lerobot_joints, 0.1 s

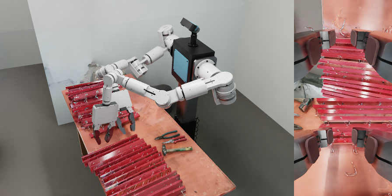R joints 165 -108 49 28 -109 79 -67, 528 163 99, -8 64 -76, 99 15 3, 57. L joints -160 -104 143 -42 -36 94 33, 710 185 88, 19 4 -98, -97 -17 -19, 48. Camera 871 1474 1298, -28 -78 -56, -94 34 0
{"right_j1.pos": 164.6, "right_j2.pos": -108.2, "right_j3.pos": 48.8, "right_j4.pos": 27.8, "right_j5.pos": -109.1, "right_j6.pos": 79.0, "right_j7.pos": -67.2, "right_grip.pos": 57, "left_j1.pos": -159.6, "left_j2.pos": -104.4, "left_j3.pos": 143.5, "left_j4.pos": -42.4, "left_j5.pos": -36.3, "left_j6.pos": 94.2, "left_j7.pos": 33.2, "left_grip.pos": 47}

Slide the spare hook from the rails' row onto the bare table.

{"right_j1.pos": 164.6, "right_j2.pos": -107.9, "right_j3.pos": 48.6, "right_j4.pos": 27.8, "right_j5.pos": -109.3, "right_j6.pos": 79.0, "right_j7.pos": -67.5, "right_grip.pos": 57, "left_j1.pos": -159.5, "left_j2.pos": -104.2, "left_j3.pos": 143.4, "left_j4.pos": -42.6, "left_j5.pos": -36.4, "left_j6.pos": 94.3, "left_j7.pos": 33.2, "left_grip.pos": 44}
